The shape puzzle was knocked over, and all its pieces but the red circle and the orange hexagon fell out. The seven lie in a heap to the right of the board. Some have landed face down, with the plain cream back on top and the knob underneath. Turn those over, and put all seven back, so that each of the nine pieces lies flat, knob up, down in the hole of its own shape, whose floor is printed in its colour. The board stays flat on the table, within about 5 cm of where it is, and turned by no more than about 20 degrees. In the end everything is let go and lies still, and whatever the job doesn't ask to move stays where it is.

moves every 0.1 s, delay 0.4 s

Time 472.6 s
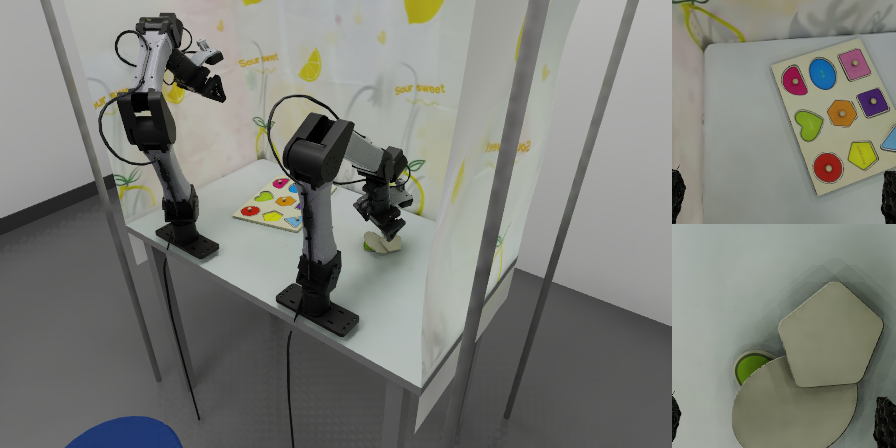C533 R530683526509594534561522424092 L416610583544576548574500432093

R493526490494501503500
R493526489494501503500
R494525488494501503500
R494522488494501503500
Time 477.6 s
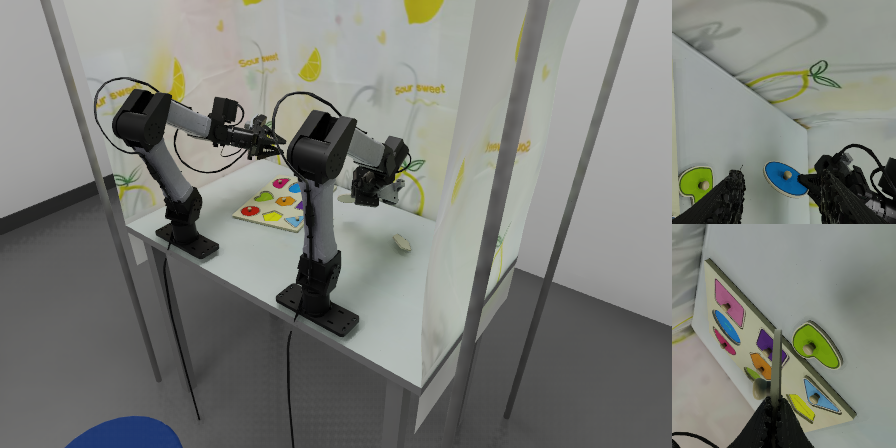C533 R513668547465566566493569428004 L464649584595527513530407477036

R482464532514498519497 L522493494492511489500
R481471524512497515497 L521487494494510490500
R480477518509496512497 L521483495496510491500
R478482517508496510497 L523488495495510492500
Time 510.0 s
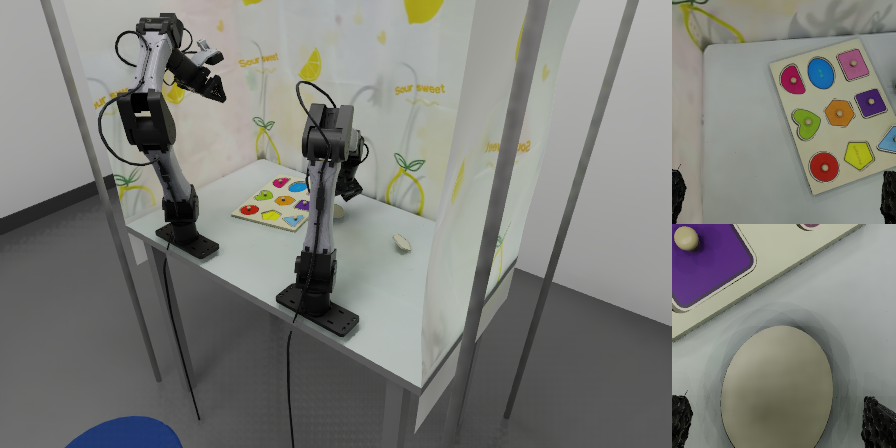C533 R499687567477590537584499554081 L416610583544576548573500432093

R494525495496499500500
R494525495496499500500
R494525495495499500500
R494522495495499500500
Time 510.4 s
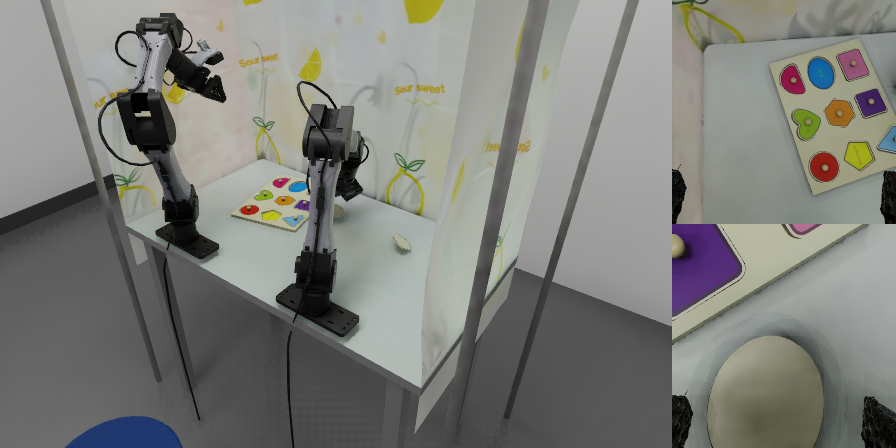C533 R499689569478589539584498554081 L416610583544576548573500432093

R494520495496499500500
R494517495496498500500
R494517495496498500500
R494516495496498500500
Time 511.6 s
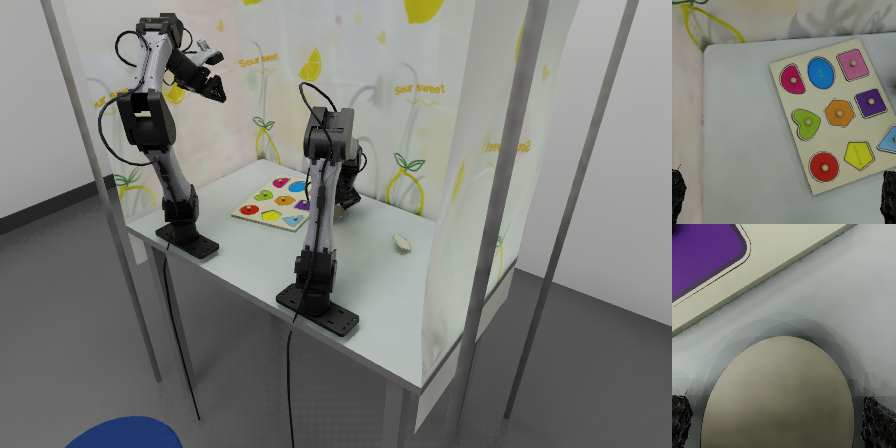C533 R498696568477590536584500554081 L416610583544576548573500432093

R500499500500500499460
R501499500500500499460
R501499500500500499460
R501499500500500499460
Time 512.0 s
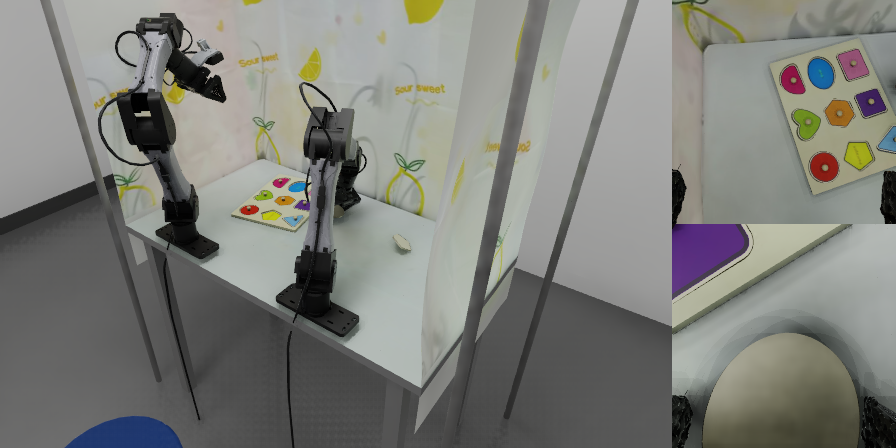C533 R497696567476591535584501554081 L416610583544576548573500432093

R501499500500500499460
R501499500500500499460
R501489500 L509507500495498494500
R501478500 L518513500489496489500
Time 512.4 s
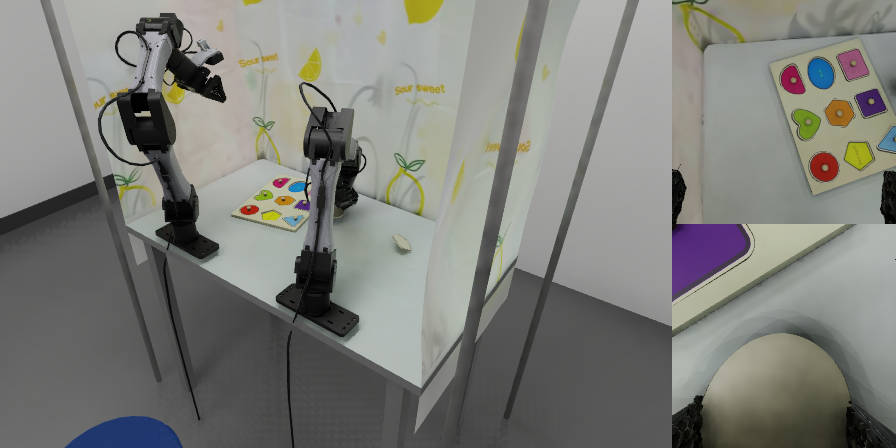C533 R497696567477591535584501554060 L416610583544576548573500432093

R502470500502505503490 L527518501485494484500
R502462501505509507490 L532517502484493482500
R502458504509514512490 L533516503483491481500
R502460503511518516490 L533515504482490481500
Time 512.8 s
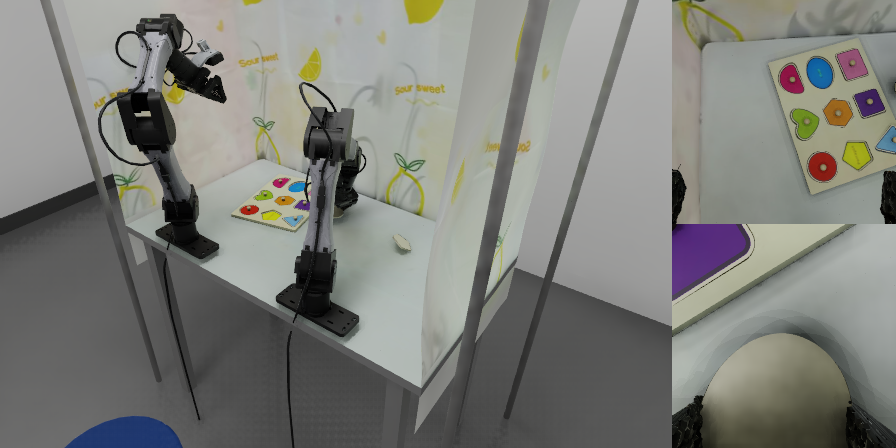C533 R497696567477591535584501554060 L417612582545576546574496433093

R502467502511520521490 L533514504482490481493
R503470504512521523490 L533514505481490481493
R503467508513521524490 L534514505480490482488
R502463511514520524490 L535514506479491483491
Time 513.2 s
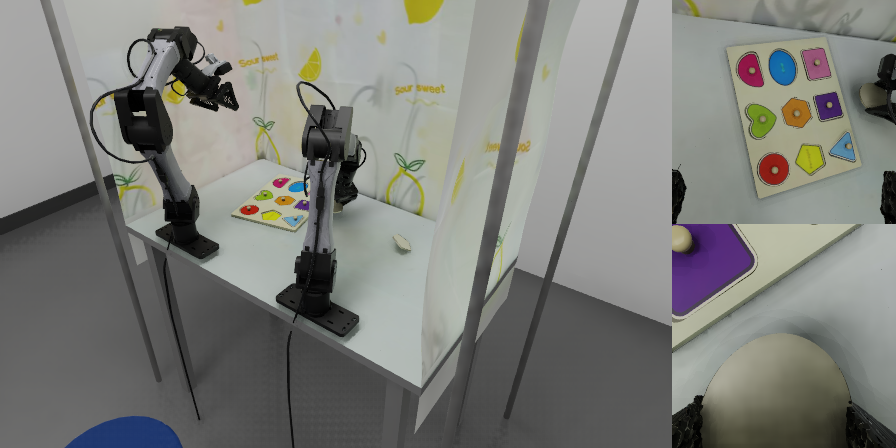C533 R497690567476589538587502549060 L425619582554577534576473441093

R503460513515519525490 L535515505478491483487
R503459512516518525490 L535515505478491484491
R504460510515517526490 L535515504477492485488
R505460510515516527490 L536514504477493485492
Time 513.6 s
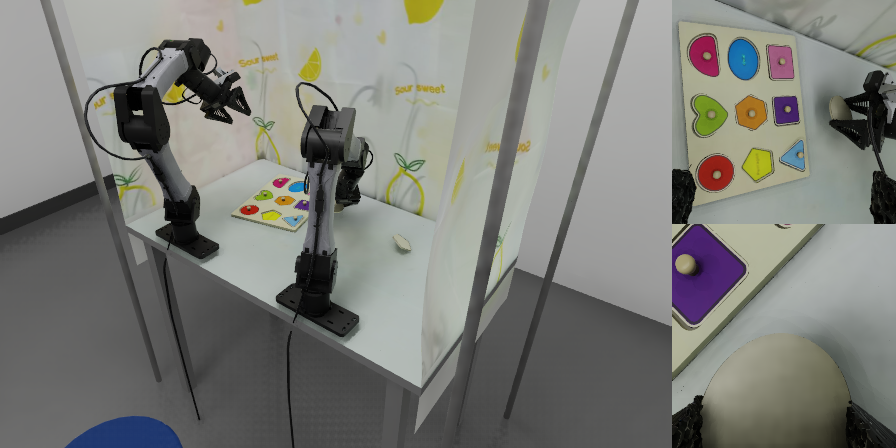C533 R498687564470582548594517531060 L434626582563574524575450456081

R505458511515515527490 L535515504476493486487
R505458510515515528490 L535515503476493487491
R505457509515513528490 L536514503475494488487
R505456508515512528490 L536514503475495488491
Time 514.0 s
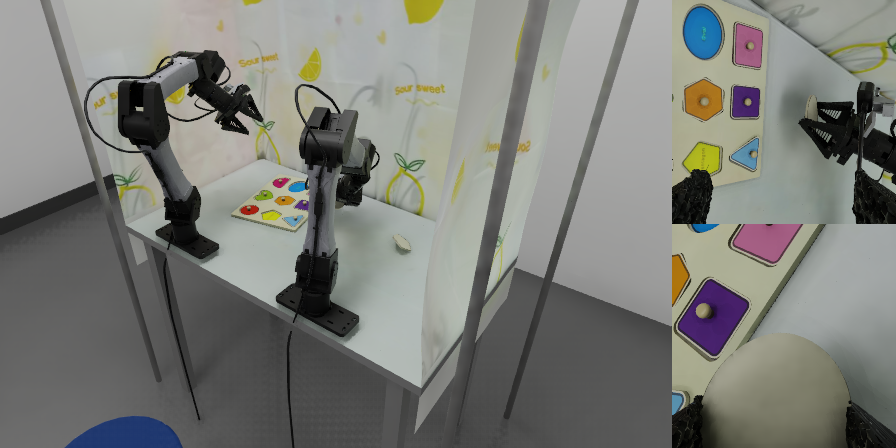C533 R499682564464571560593535514060 L444633582571569513570433476066

R506454508515511528490 L536515503474495489487
R506453507515510528490 L535516501474495490492
R506453507515508528490 L535515500474496490491
R506452506515507528490 L535514500474497491495
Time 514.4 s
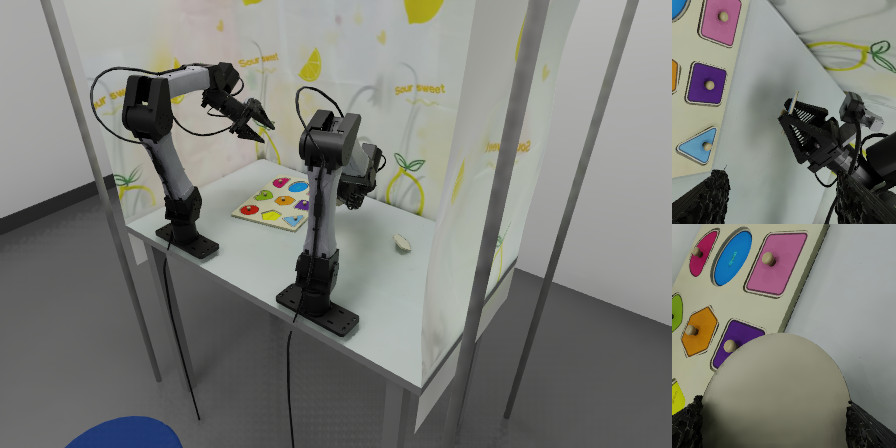C533 R500678565459558570582557502060 L453639583578563501563422499049

R505453506515506528490 L535514500473497492500
R504455505514505528490 L536515500473498493500
R503458504513504528490 L536514497472499493500
R504462504512503529490 L536513495472499494500
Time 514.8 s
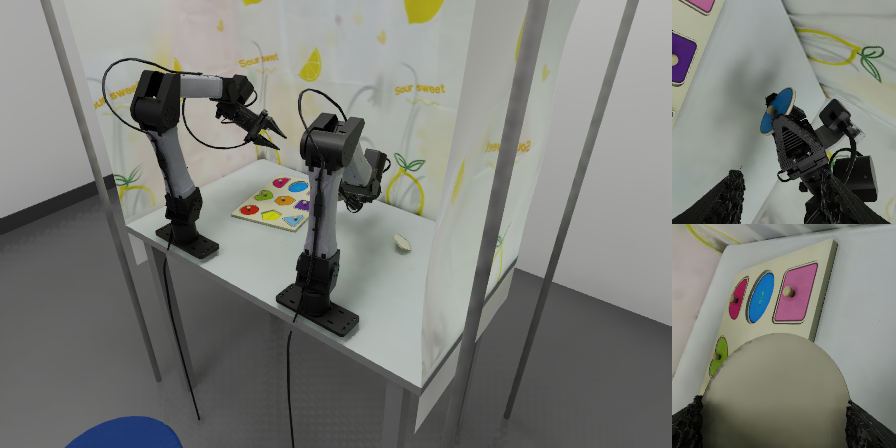C533 R501673565456542579564576495060 L462646583582556489557421523036

R503470502510501521490 L525507494480500495500
R502471503510500519490 L523503492481500496500
R501471502510500517490 L522501491482501496500
R500475502509500516490 L523504490482501497500
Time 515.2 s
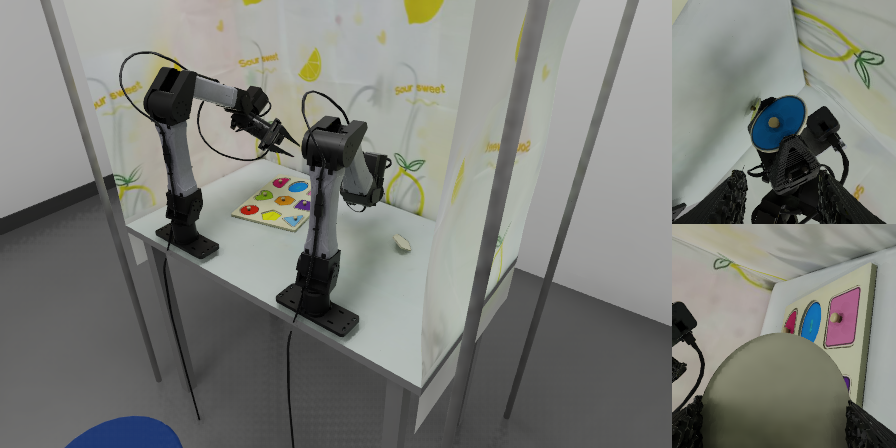C533 R502665566454523586541591498060 L472652583585547478552428546035

R500480500507499512490 L518505491485501498500
R498481501507499508490 L515503491490501499500
R497482501506499506490 L513501492494501499500
R496486502506499505490 L513502491496502499500
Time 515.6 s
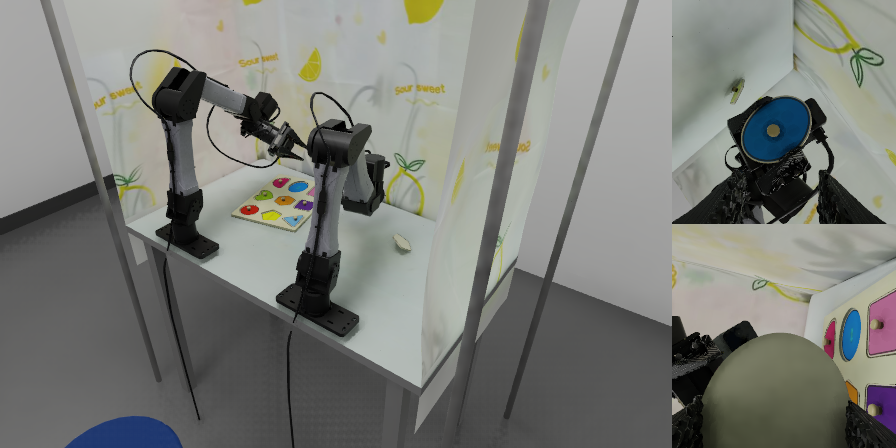C533 R502660568453509588521598501060 L479654582587540471549435558035

R495489503505499504490 L512503491496502499500
R495490503504499503490 L511504492496501500500
R496489504504500503490 L511505492496501500500
R497488504505501502490 L511505492497501500500
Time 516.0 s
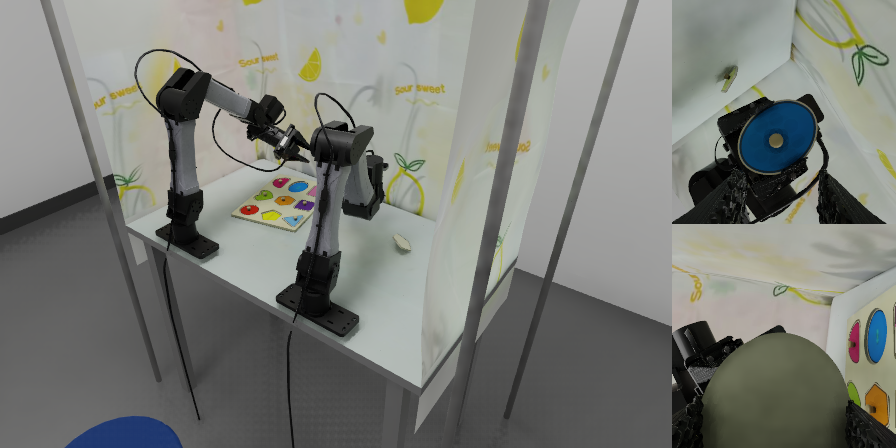C533 R502657568453502588511599504060 L483655580587536468548440563035

R499490504505501502490 L508505494
R502491503505501501490 L506505496
R503492502504501500490 L504505498
R503490502504501499490 L503505498
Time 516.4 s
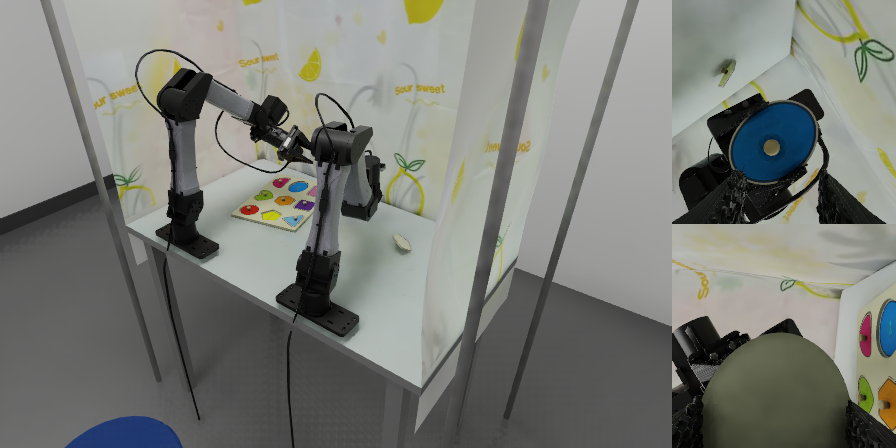C533 R500657569451500587507600504060 L486655578588535467548441564035

R503490502504501499490 L503506497
R503491502504501499490 L503506497
R503492502504501499490 L503505497
R503494502503501499490 L502504498
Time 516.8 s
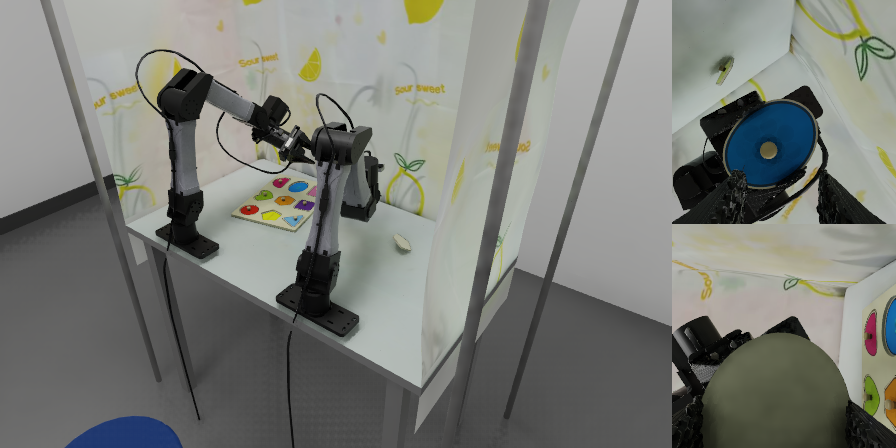C533 R499657569451499587505600504060 L487654578588534466548441565035

R502496502 L501502500
R502498502
R502499501
hold
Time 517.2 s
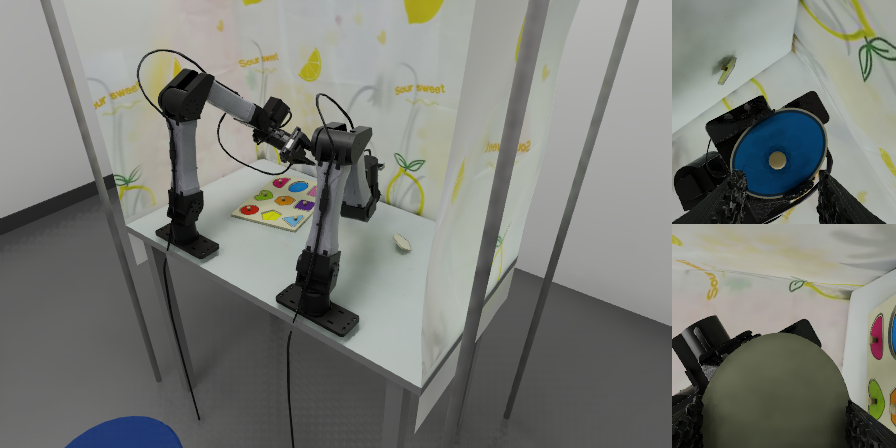C533 R499655569452497587505600507060 L487655577587534465549442565035

hold
hold
L504500497494500505500
L508500494488500509500
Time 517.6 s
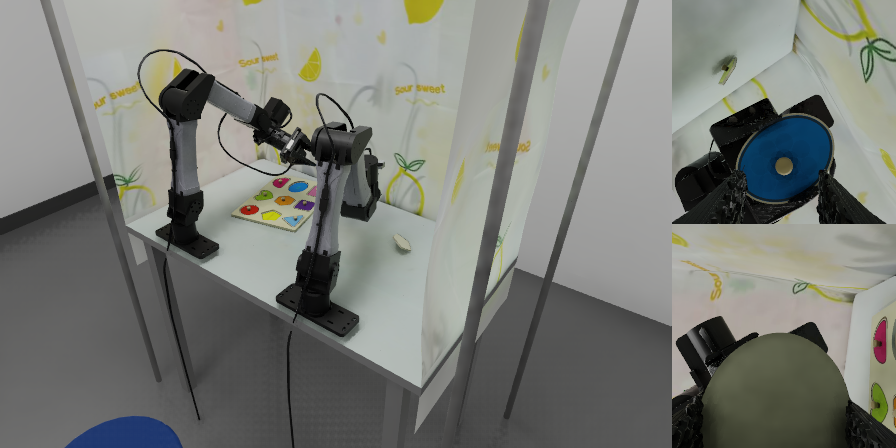C533 R499654570452496588506599508060 L487656577587534465549442565035

L512498491483500513500
L513495491481500515500
L511494490479500516500
L509496489477500518500
L506498488482499514500
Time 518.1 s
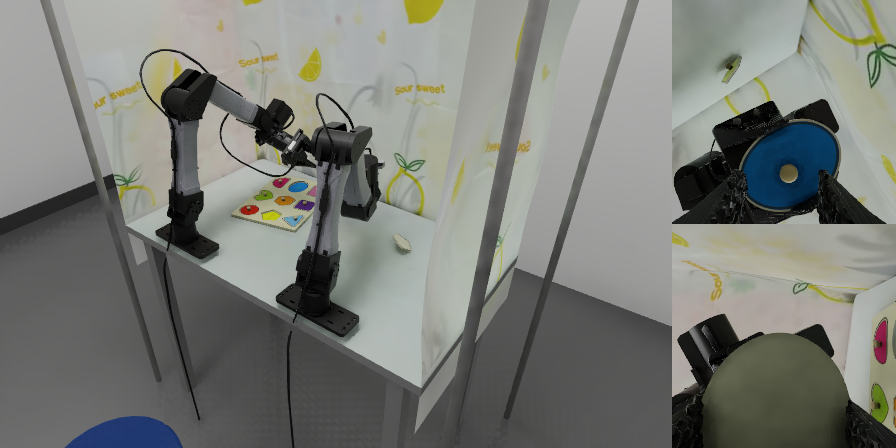C533 R499654570452496588506599508060 L489657576586536463551448568035

L505498488487499510500
L503498489492499507500
L504497492495499505500
L504497494497499503500
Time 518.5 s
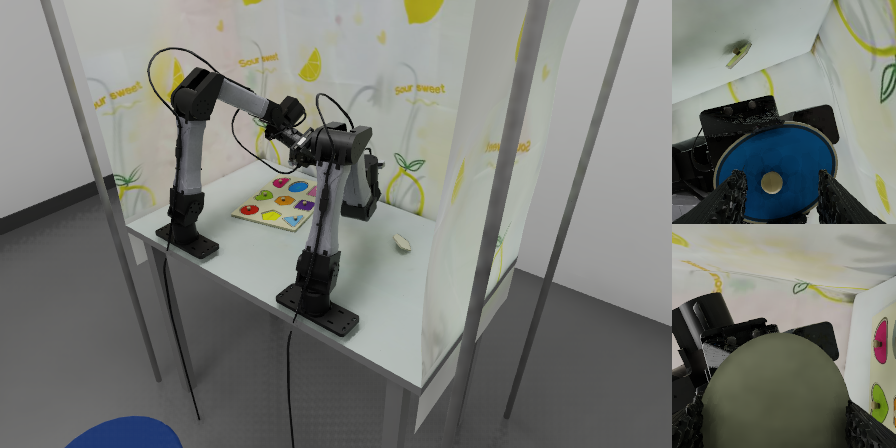C533 R499654570452496588506599508060 L494656574581539456557465574035

L504496494497499502500
L505496495
L506496495
L505496496
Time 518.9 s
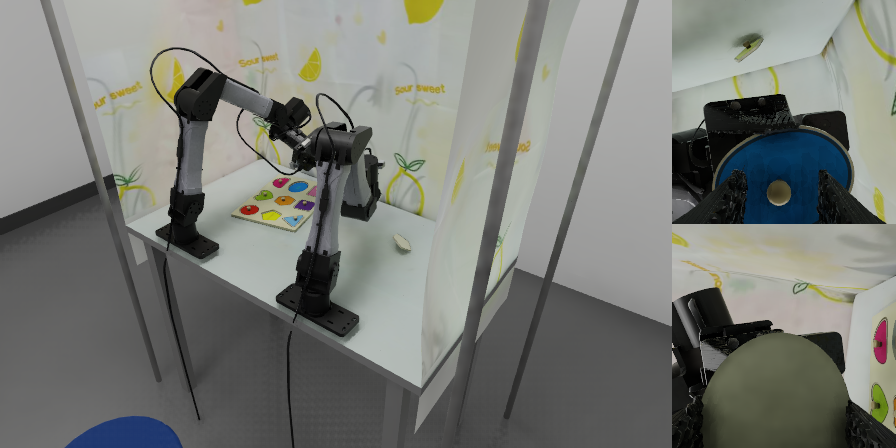C533 R499654570452496588506599508060 L496656571578540453559474576035

L505497496
L503497497
L501497498
L499497499
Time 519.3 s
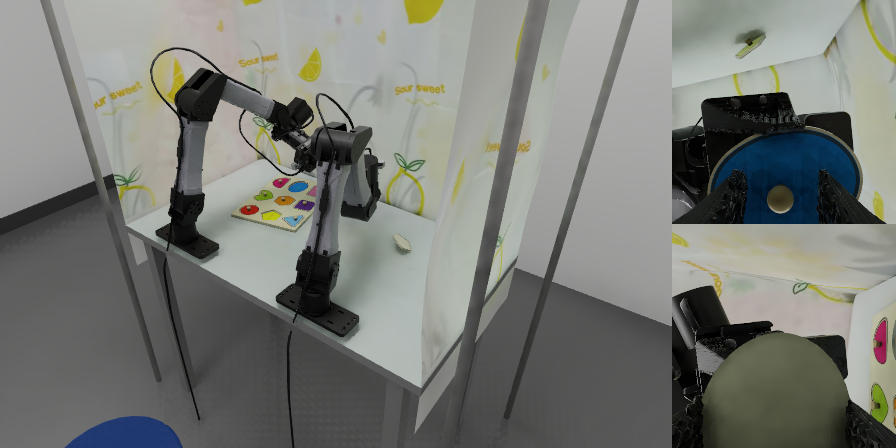C533 R499654570452496588506599508060 L498656569578540452559477577035

L499497499
L499497499
L499497499
L499497499
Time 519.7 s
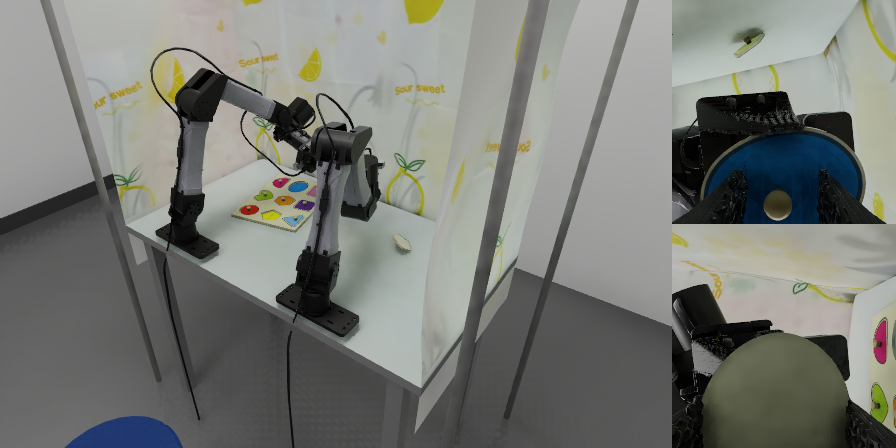C533 R499654570452496588506599508060 L499656568578540452559477577035

L499497499
L499497499
L499497499
L499497499
L499496499
L500496499
L500496499501500500465
L500497499501500500465
L499498500500500500486
L499498500500500500491
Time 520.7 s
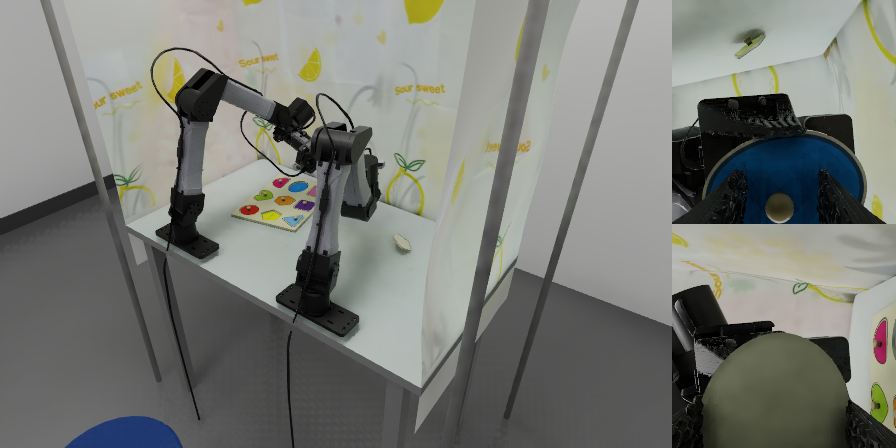C533 R499654570452496588506599508060 L499656568578541452559478578035

L499498500500500500491
L499498500500500500491
L499498500
hold
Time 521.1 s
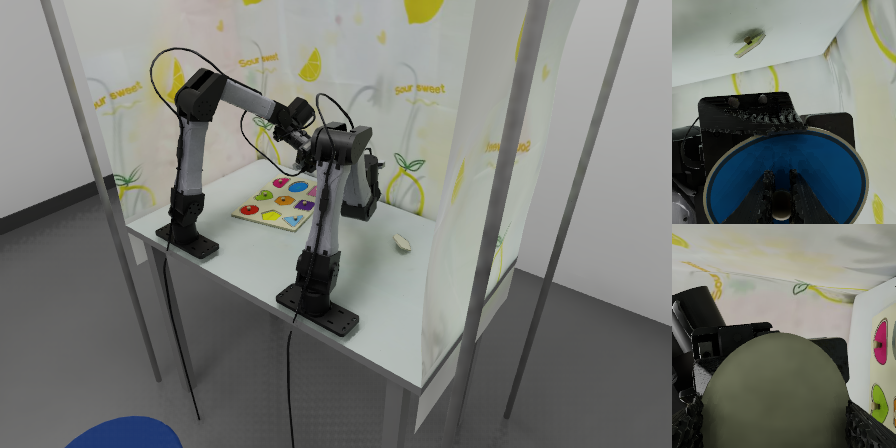C533 R499654570452495588506599508060 L499656568578541453559477578010

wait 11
R500501500499500500522
R500501500499500500522
R500501500499500500519
L502501500
R500498500 L502504501
R500497500 L502504501
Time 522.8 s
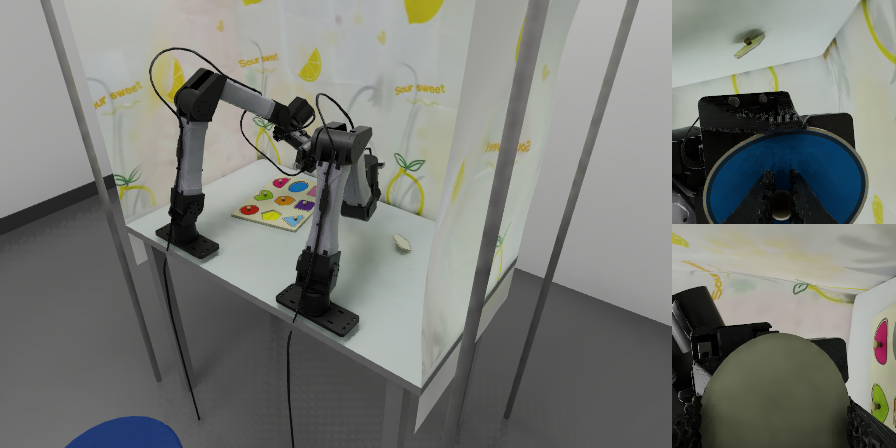C533 R499654570452496588506599508070 L499656568578541453559477578010

R503497496 L495504508
R506498492 L487505514501500501491
R511498487 L482508519506499507491
R515498482 L479512525510497513491
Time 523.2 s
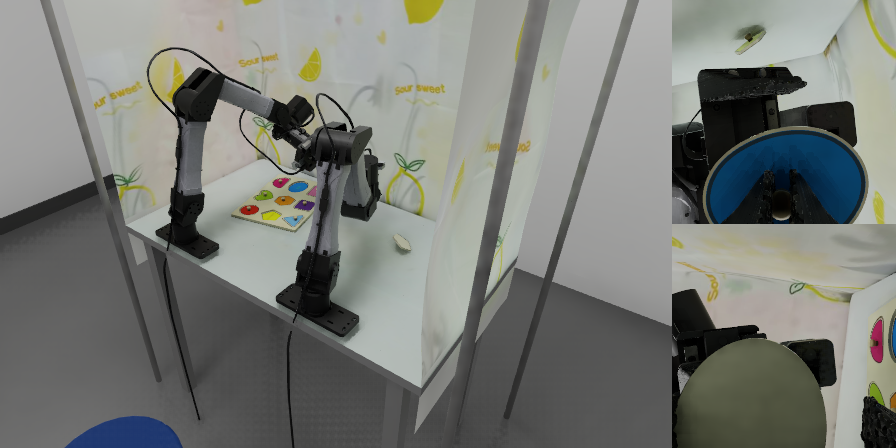C533 R499655570452497588506600507080 L499655568578541453559477578010

R519502478496506500500 L481518526514496518491
R519501477492511500500 L481528525515495524491
R520500477488514499500 L480537525515494527491
R525502479485517498500 L479540528516493529491
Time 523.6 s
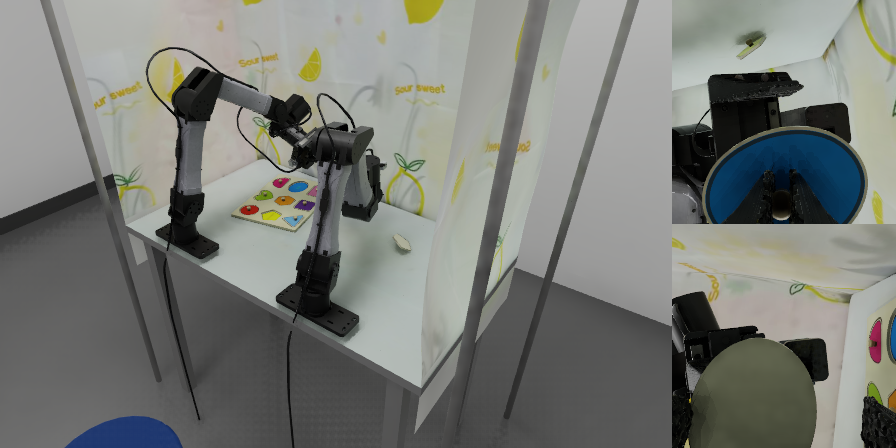C533 R502655569453497588506600506080 L496654571578544455559475577009

R530512480480519498500 L479543530516493529491
R531522479476519499500 L478542530517493529491
R530527477473518500500 L478541531517493529491
R529528476472517499500 L478539531517493529491
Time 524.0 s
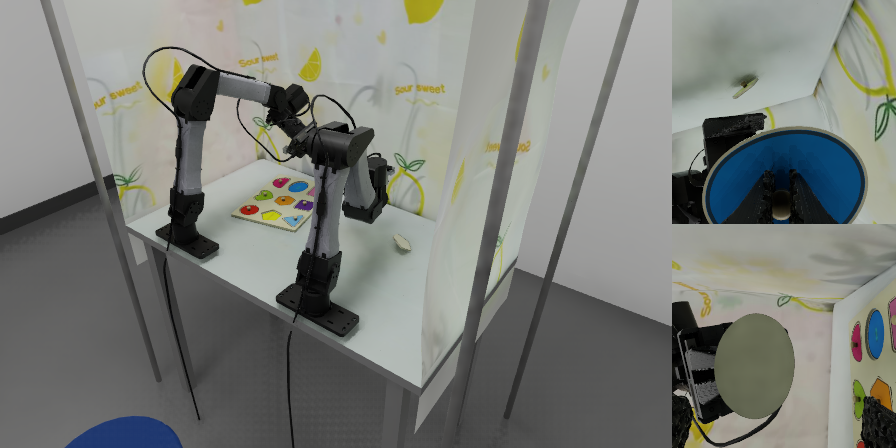C533 R507655562460504592507600499080 L492654578572561466559472575009

R529524477472516498500 L479538530518493529491
R530517478473514496500 L479537529518493530491
R529515477473513496500 L478536530518493530491
R528515475473511496500 L477535532519493530491
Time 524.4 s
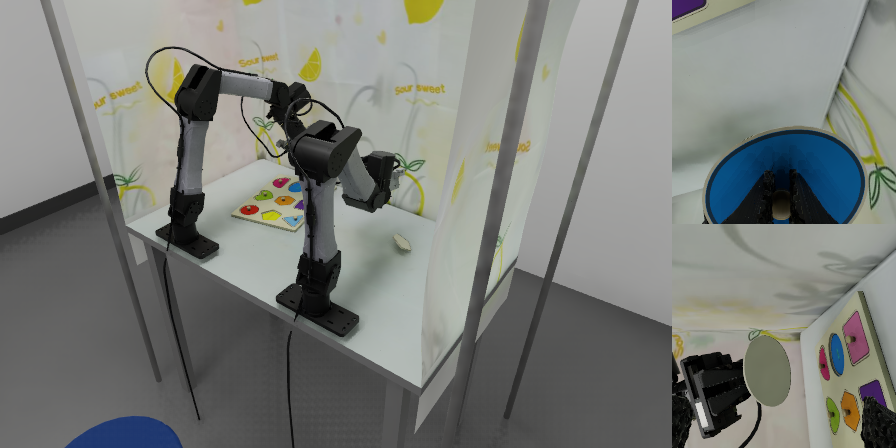C533 R516657556477522595507597479080 L487661586558579482560473575009

R526515474472509496500 L476535532519492530491
R526514473471508496500 L474534532519492530491
R525513472471506496500 L475532532519492529491
R524517471469505498500 L474531533519491529491
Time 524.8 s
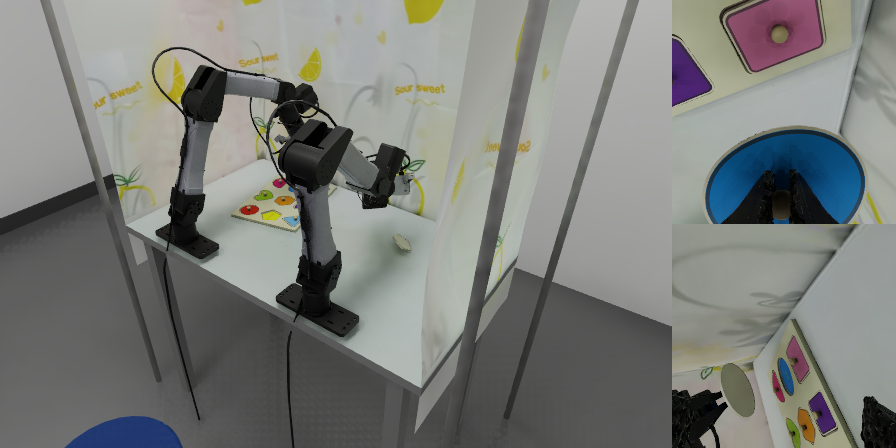C533 R525662551491546588506589454080 L484667593541591498562474573009

R523522469468504500505 L475529531519491528491
R522522468467503500505 L476528530519491528491
R521520467468501501500 L477527525517492525491
R520517467468500501500 L479526522516493522491
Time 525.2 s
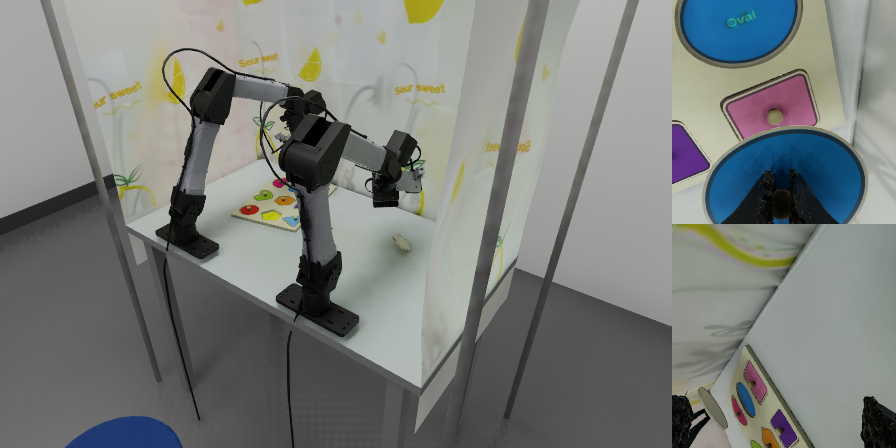C533 R533663546500566575506575434080 L480674601520597515565476572009

R519516466468498502500 L480525517512494516491
R517516466468497503500 L483526515509495512491
R516517465468496505500 L486528511507496510491
R515518464468495506500 L486531508505497509491
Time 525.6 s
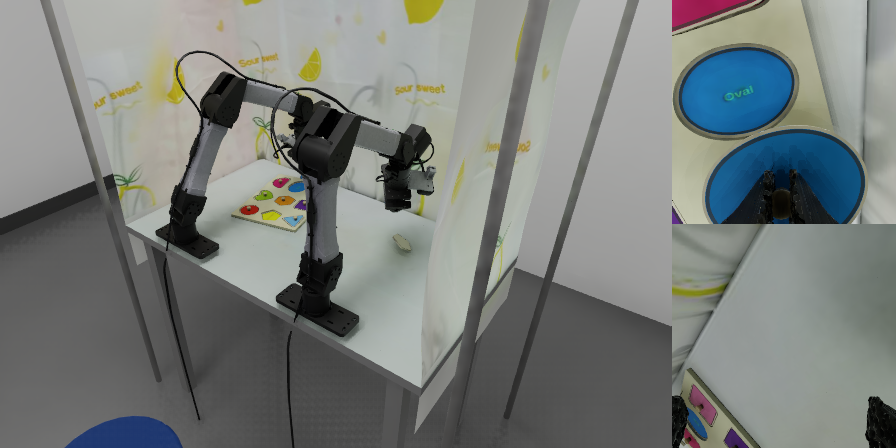C533 R541667541502584554505554416085 L476681607500596528566479572009

R512519464469494507500 L486531506505497509491
R508518466471494507500 L487528506504497508491
R503515469475495507500 L488524506505497508491
R500513474481497505500 L488521506504497507491
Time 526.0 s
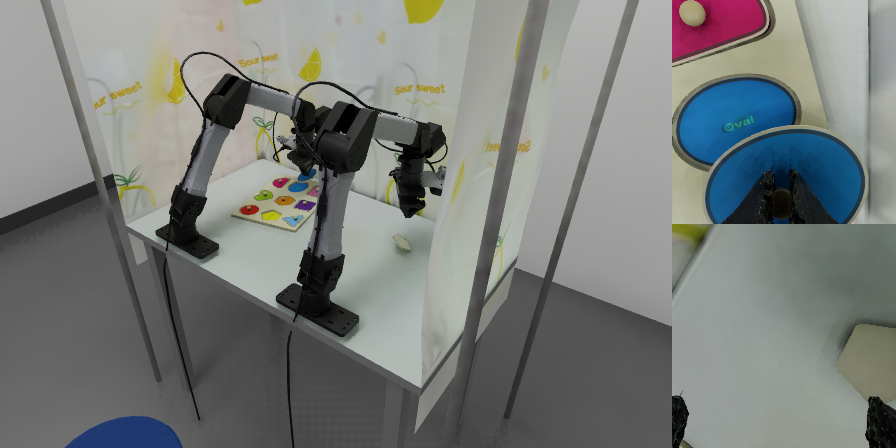C533 R549671536500595531508531405085 L475684609494594533566479572009

R498511477487499504500 L487520505504497508491
R498510480490500503500 L487518505504497508491
R499511483492501503500 L488518505504497508491
R499513484492501503500 L487518505503497508491
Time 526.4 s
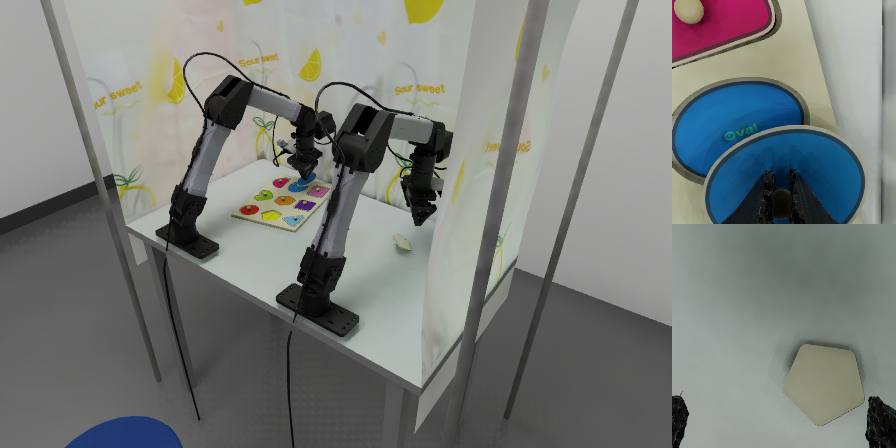C533 R554677532495599509513510401085 L474687609493594534566479572009

R498515484492501504500 L487518505503497508491
R498515485493501503500 L488516504503498507491
R497513486493501503500 L491509503503498505491
R497511487494501503500 L495501504503499503491
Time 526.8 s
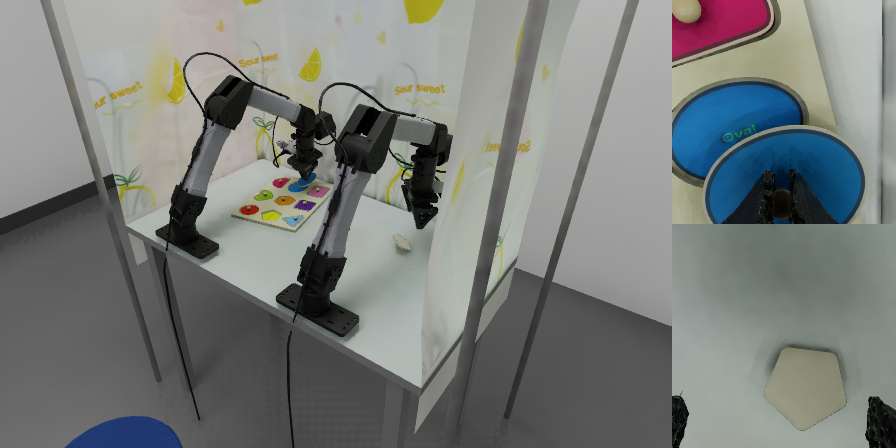C533 R555678530495600505515506401085 L474688609493594534566478572009

R497510488494501502500 L497500502
R497510488494501502500
R497510488494502502500
R497510488494502503500
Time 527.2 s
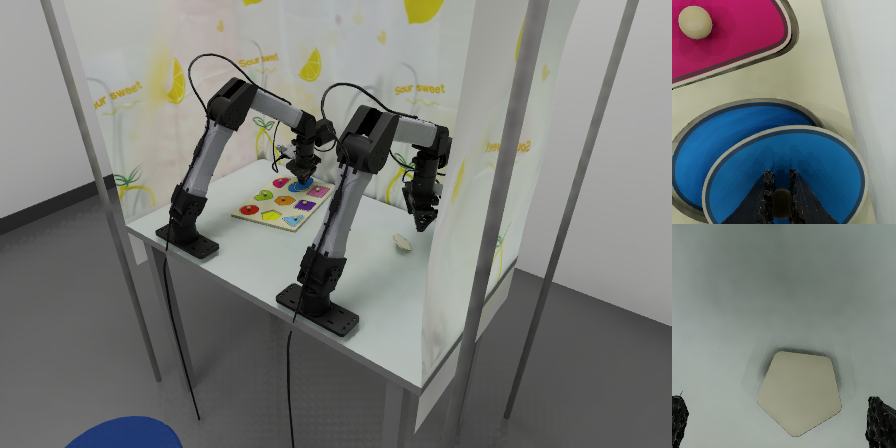C533 R555679529494600504515505401085 L472692610488592536565480573010

R497509490495502502500
R498506492496501502500
R497502494497501501500
R498500497
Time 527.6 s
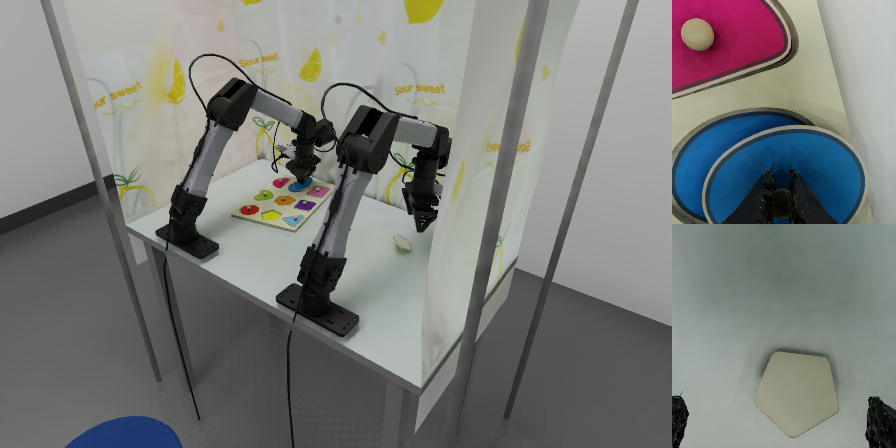C533 R555680528493600503515504401085 L471692611486592537565480573009

R498499497
R497499498
R498499498
R498499499
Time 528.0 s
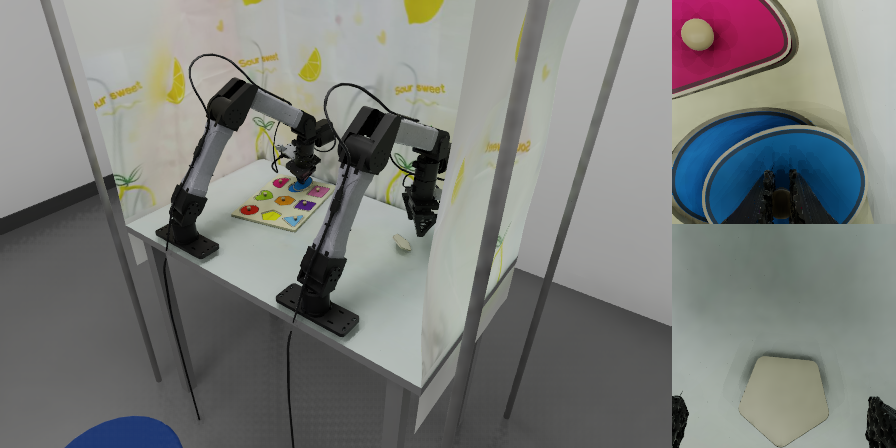C533 R555682526493600500515501401085 L471692611486592537565480573009

hold
hold
hold
hold
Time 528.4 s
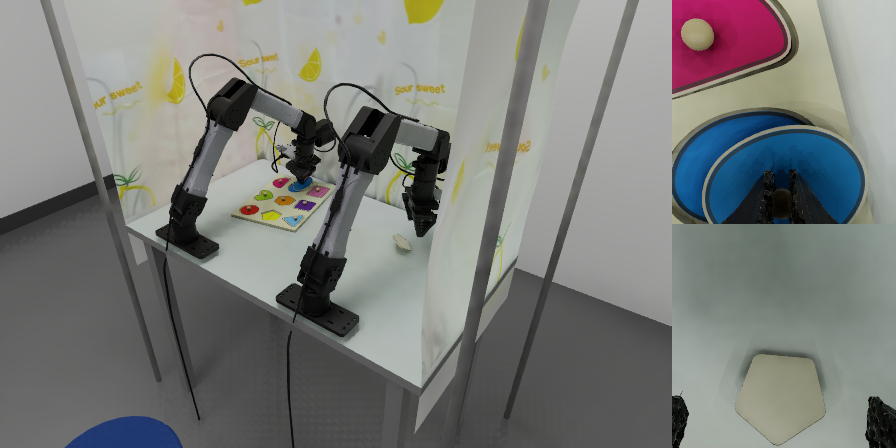C533 R555682526492600499515500401085 L471692611486592537565480573009

L498501500
L496503500
L494502500499501500491
L493502500
L492502498
L491501497
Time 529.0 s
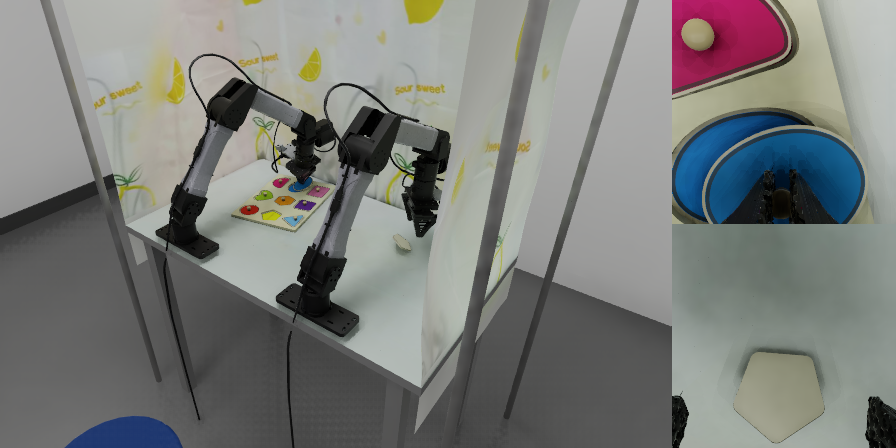C533 R554682526492600498514500401085 L471692610486592537565480573009

L490502495
L488502495
L487502494
L486502492497501502491
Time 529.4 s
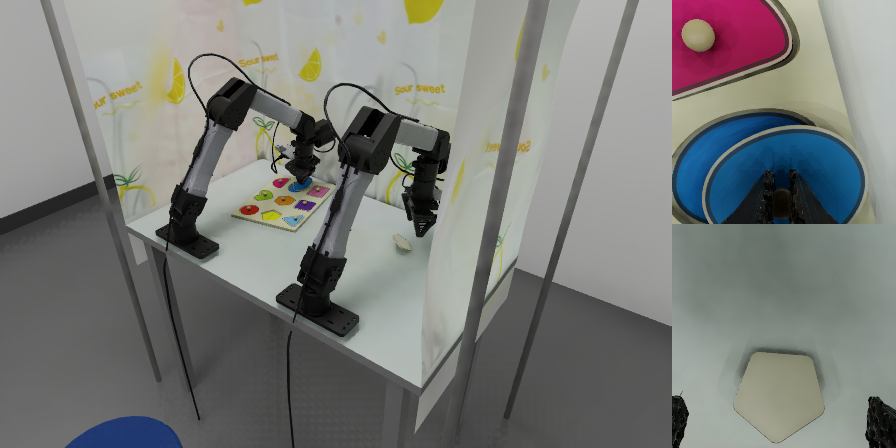C533 R554682526492600498514500401085 L471692610487592538566479572009

L484501491497501502491
L483501490497500503491
L484501491496500503491
L487501493496500502491
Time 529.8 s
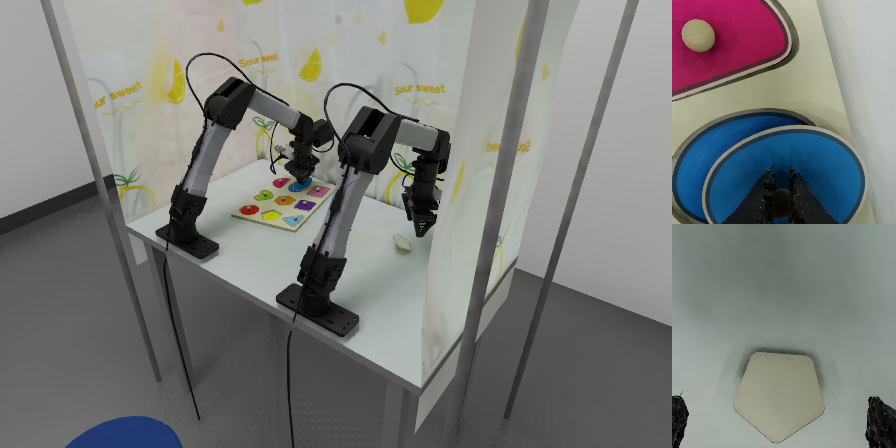C533 R554682526492600498514500401085 L471692610489591540566477572009

L488501494496500502491
L488501494496500502491
L488501494496500502491
L488501494496500502491
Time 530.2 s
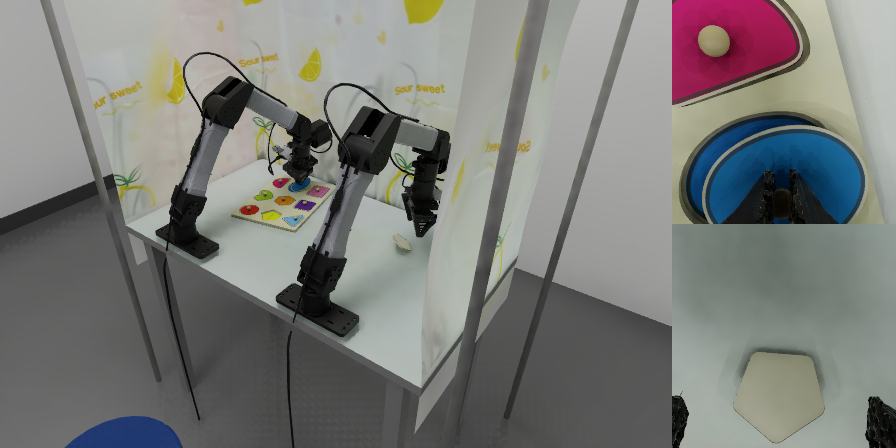C533 R554682526492600498514500401085 L469692609489591540566477571009

L490501494496500502491
L492501495497500502491
L495500495498500502491
L496500496
L497500496
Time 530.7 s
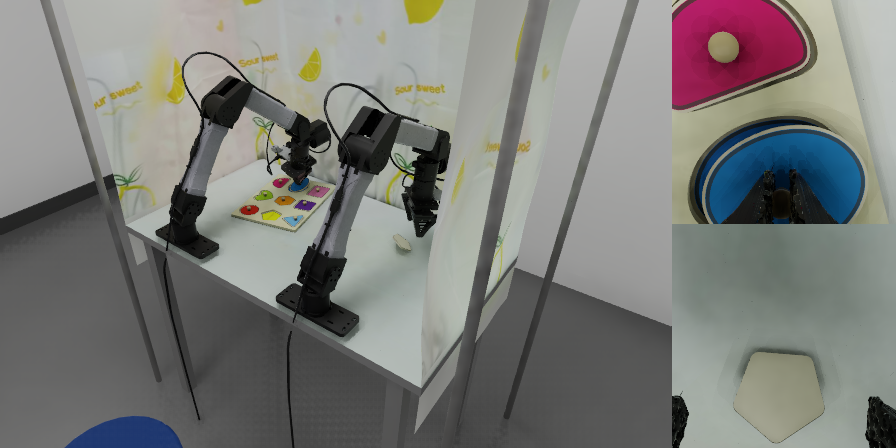C533 R554682526492600498514500401085 L468692609489591539566477572009

L498500497
L498500498
hold
hold
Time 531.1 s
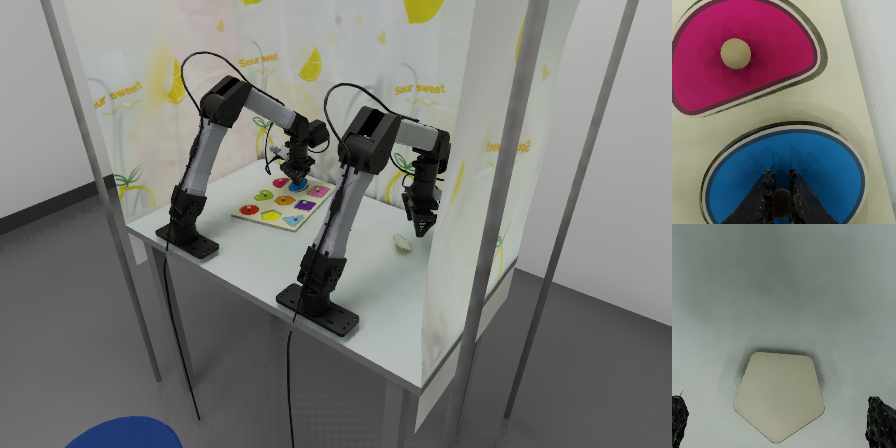C533 R554682526492600498514500401085 L467692609488592538566479572009

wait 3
R496505500501500503500 L499500499499500501514
R492510500502500505500 L500500499500500500511
R487514500502500507500 L501499500500500500523
R484519499502501509500 L505496504502500498513
R483521500503501510500 L506484505502500498508
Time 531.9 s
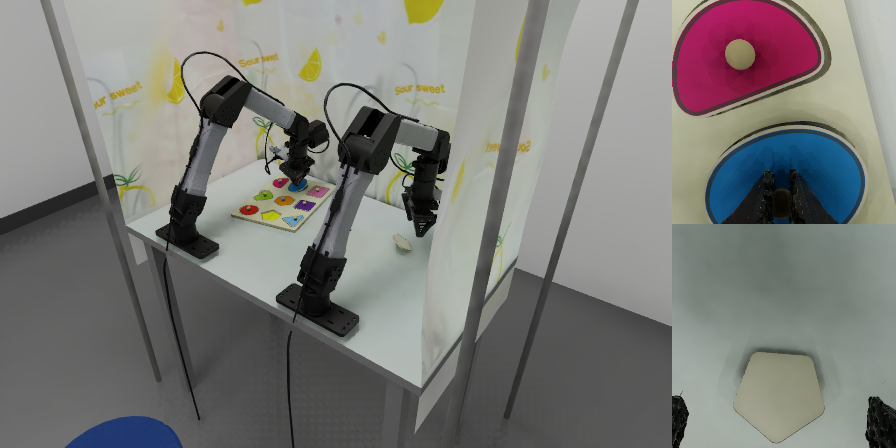C533 R554682526492600498514500401085 L466692608487592537566480572010

R484522502504501510500 L508474507503500497500
R487521503504501507500 L509465506503504491500
R490520503503501505500 L511458506504507484500
R492517503503500503500 L514456504505510477500
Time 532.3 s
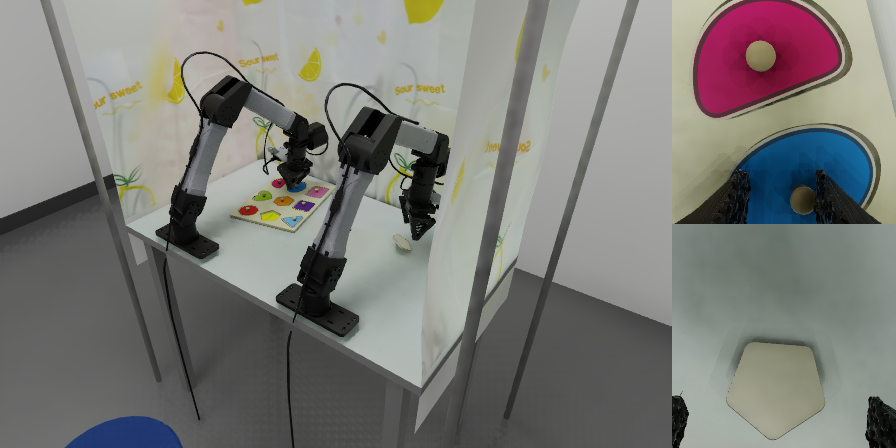C533 R551684525487599498514500401085 L464693606484593534567484573033

R494515504503500502500 L516459503505512472500
R493515503 L524466502506514469500
R494514503 L531470501507516467500
R493513503 L535469500508517466500
